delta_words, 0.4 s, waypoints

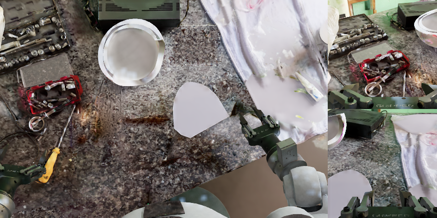R 238 1143 265, -31 57 76, 92 -1 38, 41. L -367 1091 156, 12 60 79, 99 0 -15, 102. Camera 1256, 0 97 23, 100 0 0

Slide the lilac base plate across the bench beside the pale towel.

R left 100 down 62 away 23 tipaway 1 ccw 1 tipleft 1 close 1
